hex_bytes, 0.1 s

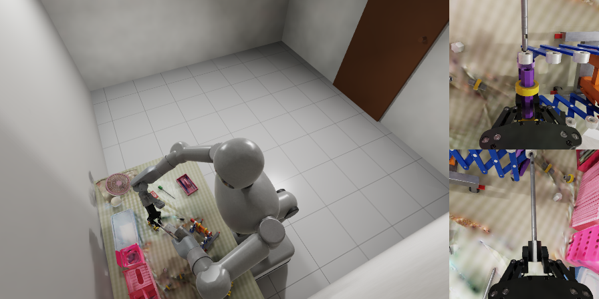R -409 1468 567, 37 68 -63, -56 -37 -74, 18. L -221 1455 424, -10 99 8, 60 0 80, 15. Camera 1615, 0 79 61, 100 0 0

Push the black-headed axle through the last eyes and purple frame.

800800800800800800FFF7F8804829800800800FFF
